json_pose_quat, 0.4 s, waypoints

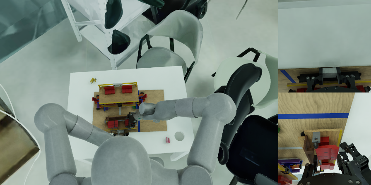R 351 12 77, 1 44 -90, -100 1 -1, 43. L 298 60 24, 43 -1 -91, 1 100 0, 30. Camera 18 -35 1278, 40 -2 -92, -7 -100 -1
{"right": {"position": [0.351, 0.012, 0.077], "rotation": [0.164, -0.686, 0.692, 0.157], "gripper": 0.043}, "left": {"position": [0.298, 0.060, 0.024], "rotation": [0.218, 0.004, 0.976, -0.002], "gripper": 0.030}}

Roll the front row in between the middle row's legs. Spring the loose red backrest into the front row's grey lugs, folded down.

{"right": {"position": [0.351, 0.021, 0.077], "rotation": [0.164, -0.685, 0.692, 0.157], "gripper": 0.000}, "left": {"position": [0.299, 0.060, 0.024], "gripper": 0.000}}
